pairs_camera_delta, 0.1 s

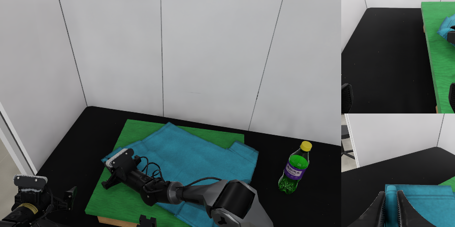R -203 164 889, -73 -24 64, 66 -49 57, 11. L -329 218 777, 10 -18 98, 99 10 -9, 101. Camera 877, 0 -76 -66

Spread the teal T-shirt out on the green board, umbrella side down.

R: position x=-36 y=+19 z=+8 rotation rx=-1.9 ry=-1.2 rz=-3.4 grip=-11
